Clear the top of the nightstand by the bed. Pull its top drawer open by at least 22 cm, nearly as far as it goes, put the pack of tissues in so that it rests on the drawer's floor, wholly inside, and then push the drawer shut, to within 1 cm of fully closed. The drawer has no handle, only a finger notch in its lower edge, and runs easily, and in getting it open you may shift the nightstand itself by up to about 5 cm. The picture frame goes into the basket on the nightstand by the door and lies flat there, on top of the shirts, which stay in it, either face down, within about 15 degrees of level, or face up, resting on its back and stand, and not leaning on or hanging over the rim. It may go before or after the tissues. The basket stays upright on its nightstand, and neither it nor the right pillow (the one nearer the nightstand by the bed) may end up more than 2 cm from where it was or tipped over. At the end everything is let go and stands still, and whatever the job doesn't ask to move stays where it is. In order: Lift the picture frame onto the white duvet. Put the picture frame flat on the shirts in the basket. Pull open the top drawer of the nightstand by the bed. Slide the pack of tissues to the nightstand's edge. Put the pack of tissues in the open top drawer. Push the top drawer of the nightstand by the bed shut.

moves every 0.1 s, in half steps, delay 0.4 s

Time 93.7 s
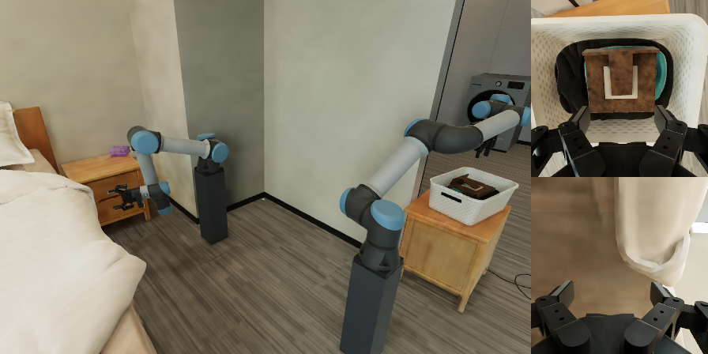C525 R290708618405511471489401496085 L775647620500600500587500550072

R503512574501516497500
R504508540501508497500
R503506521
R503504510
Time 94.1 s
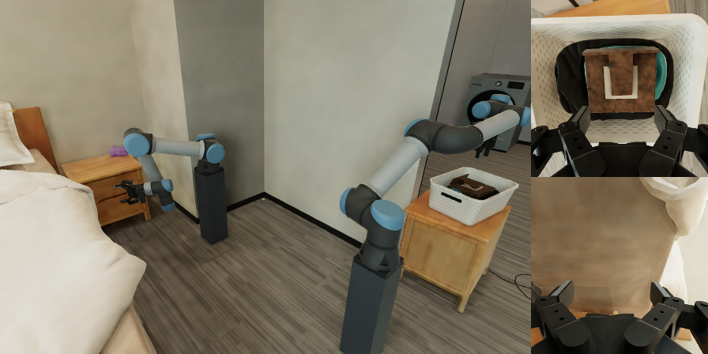C525 R288712643402514488487401497085 L775647620499600500587500550072

R503504505
R502504504
hold
hold
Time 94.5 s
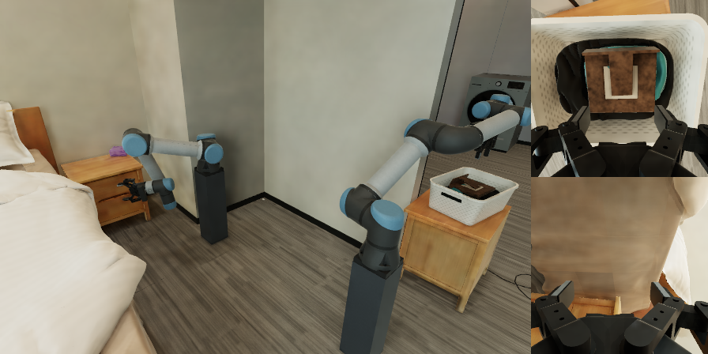C525 R288713649401515493485401497085 L775647620499600500587501550072

hold
hold
hold
R490504503
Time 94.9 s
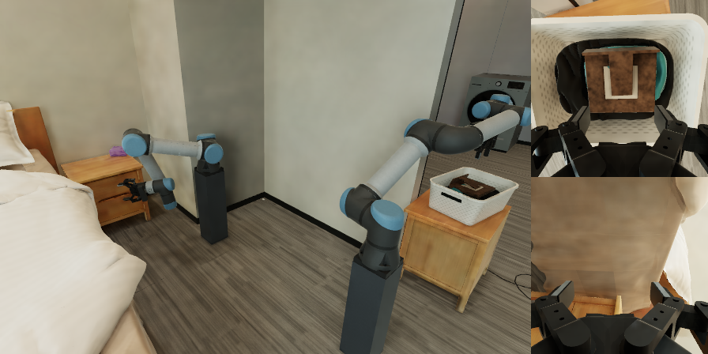C525 R288713650401515493485401497085 L775647620499600500587501550072

R468518516499504503500
R431538537499508507500
R391562568499512512500
R355586603501518515500
R327606643502522519500
R361588621503518516500
R353598651504520518500
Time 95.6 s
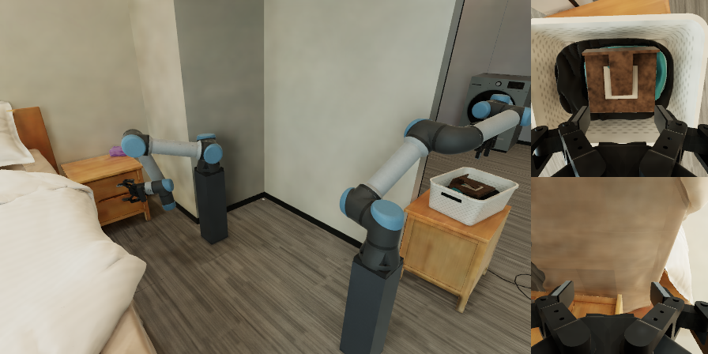C525 R285715652401514495486401498085 L775647620499600500587501550072

R352604682505524520500
R384584651505520515500
R382592683509522518500
R391596706511524519500
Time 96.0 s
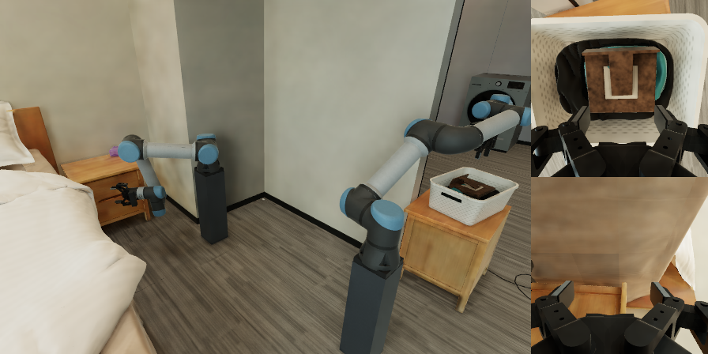C525 R267726666400507503493400499085 L775647620499600500587501550072

R416576667510518515500
R424578688510520515500
R437576692511520514500
R446574697511520514500
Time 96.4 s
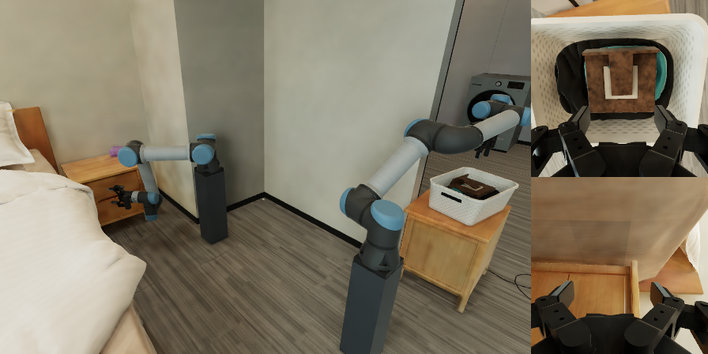C525 R251737686401499512500400497085 L775647620499600500587501550072

R459566682513520514500
R473552642510516511500
R484534596508510507500
R491520555504506505500
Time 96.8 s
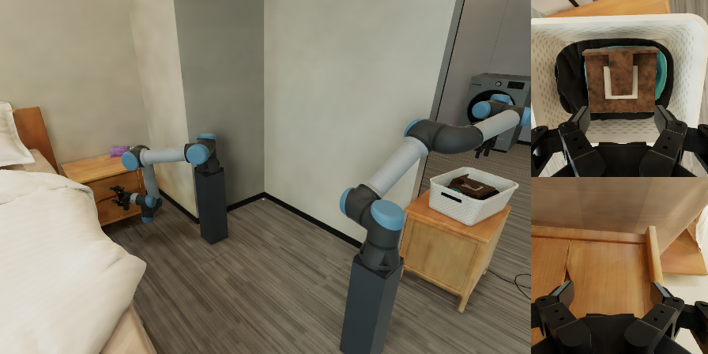C525 R242747708402492520507401492085 L775647620499600500587501550072

R494510529
R495504513
R496502506
hold
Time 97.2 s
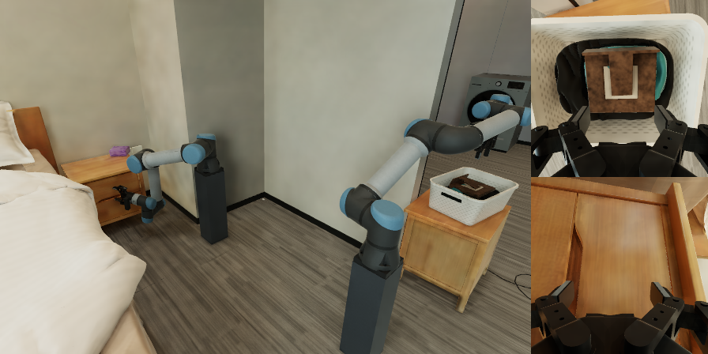C525 R238753726405486526511401488085 L775647620499600500587501550072

hold
hold
hold
hold
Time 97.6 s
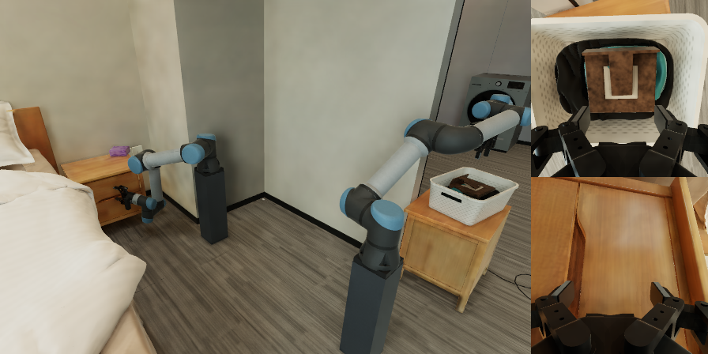C525 R238754729405485527512402487085 L775647620499600500587501550072

hold
R493500503
R486500509
R483500515
R480500519500502500500
R479500521
R480500523
R480500523
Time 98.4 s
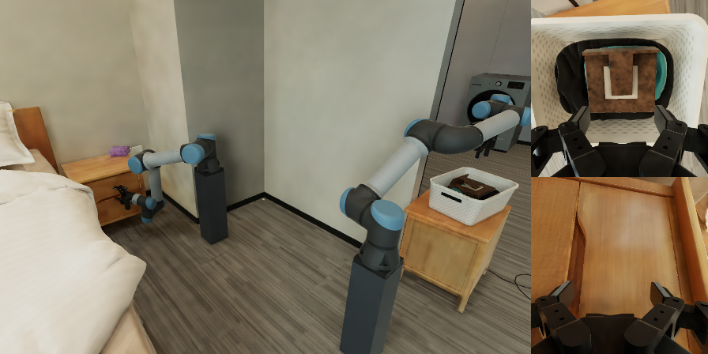C525 R236754730405485527511402487085 L775647620499600500587501550072

R482500522
R486500518
R491500513
R495494507
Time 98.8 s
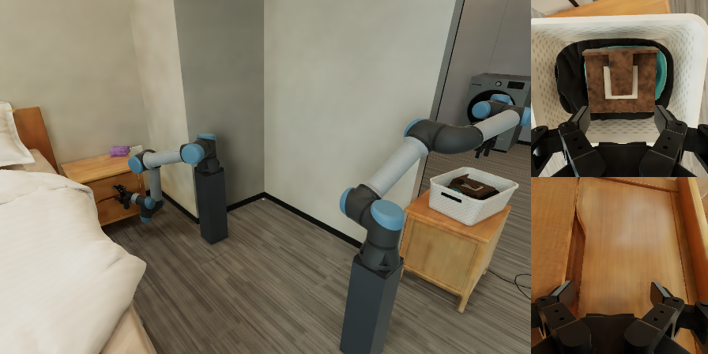C525 R234754732405485528511402487085 L775647620499600500587501550072

R497488504
R499482503
R499476503
R497476504
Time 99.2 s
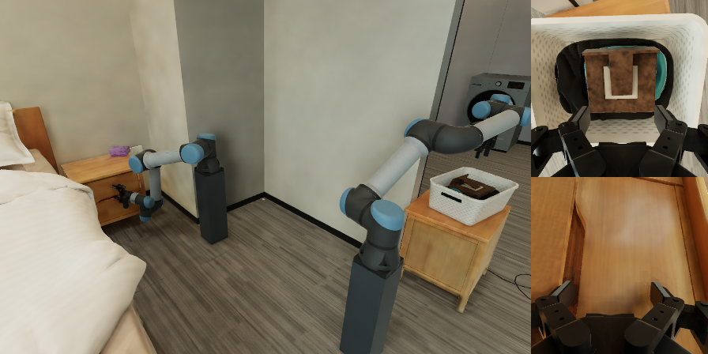C525 R232754734405485528511402486085 L775647620499600500587501550072

R497480504
R505484493
R513484485
R520484477
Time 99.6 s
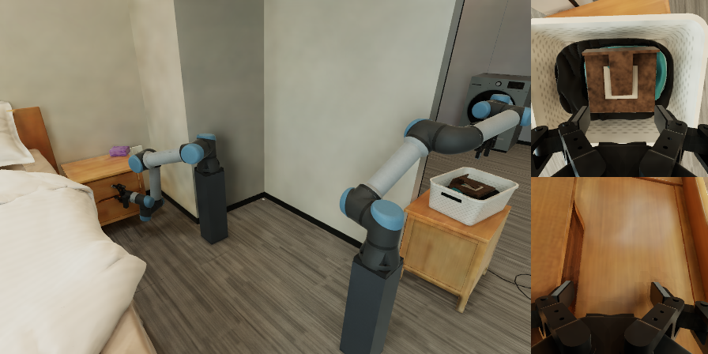C525 R232754734405486528511401487085 L775647620499600500587501550072

R519484475
R522484472
R523484469
R524484466
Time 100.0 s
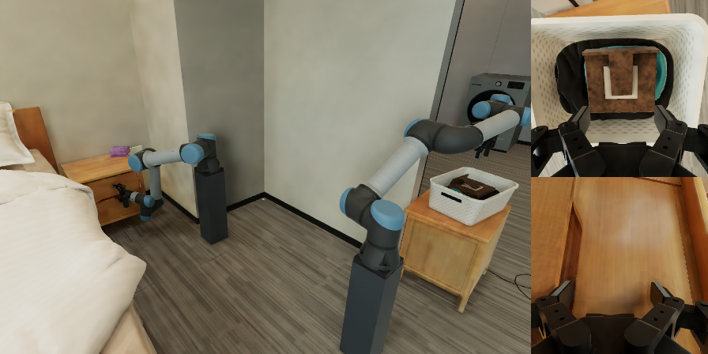C525 R233753733405487528510401487085 L775647620499600500587501550072

R521484470
R523484469
R525484468
R526484465
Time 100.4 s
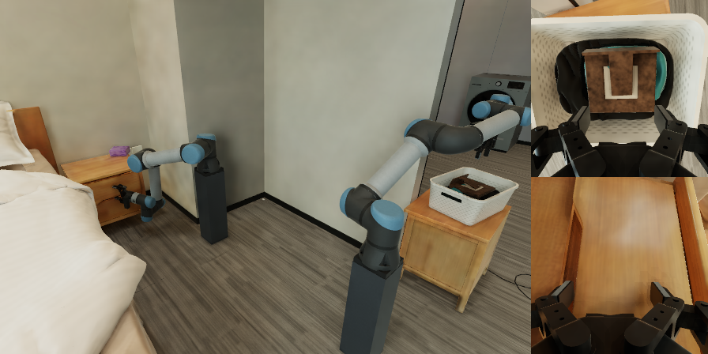C525 R236753730405487528510401487085 L775647620499600500587501550072

R521484470
R523484469
R522484467
R526484465
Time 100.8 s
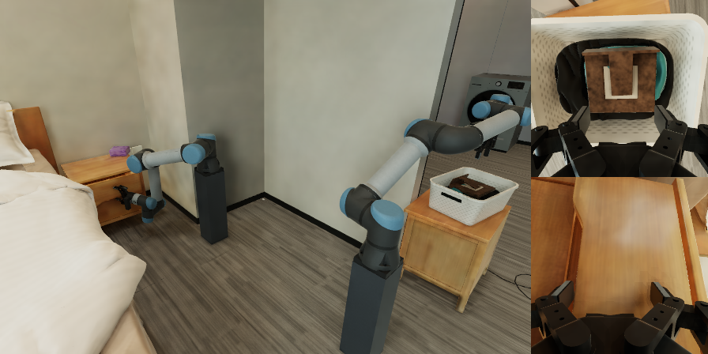C525 R239753726405487528510401487085 L775647620499600500587501550072

R521484470
R522484467
R524484466
R525484464
